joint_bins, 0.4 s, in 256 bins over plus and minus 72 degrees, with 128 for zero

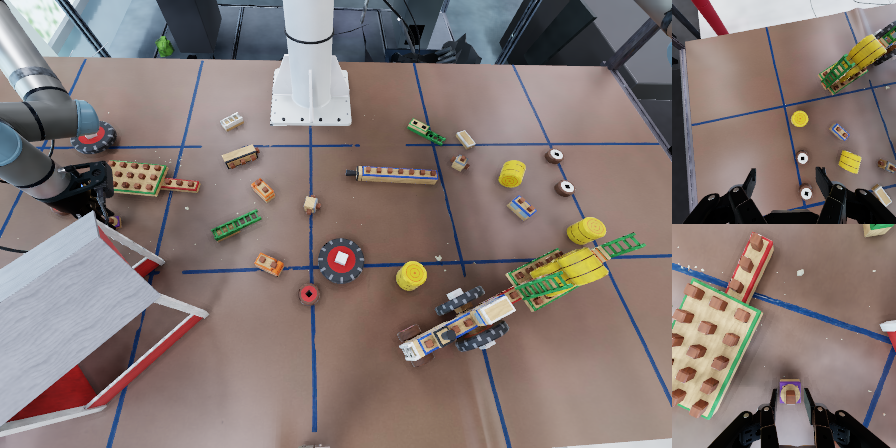R joints 50 -88 93 -62 122 -59, 459 -530 25, 0 -1 -100, 95 32 0, 42. L joints -91 -82 -101 -95 -135 7, 462 818 257, 11 1 -99, -21 -98 -3, 87. Camera 803 5 700, -42 7 -90, 6 100 5

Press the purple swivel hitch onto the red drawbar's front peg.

128 128 128 129 128 128 70 128 128 128 128 128 128 255
